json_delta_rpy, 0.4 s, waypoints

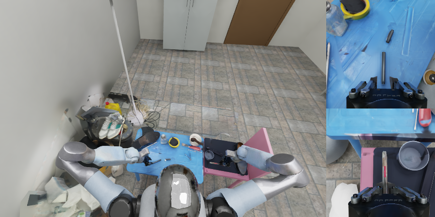R 346 -435 25, 4 26 -96, 99 -15 1, 11. L 341 128 53, 17 -39 -91, -92 -40 0, 28. Camera -46 48 1253, 62 0 -79, 2 -100 2

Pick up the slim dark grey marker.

{"right": {"position": {"x": -2.6, "y": -10.9, "z": -6.5}, "rotation": {"roll": 0.1, "pitch": 0.1, "yaw": -0.1}, "grip": 0.00}, "left": {"position": {"x": 0.3, "y": 0.5, "z": 0.0}}}
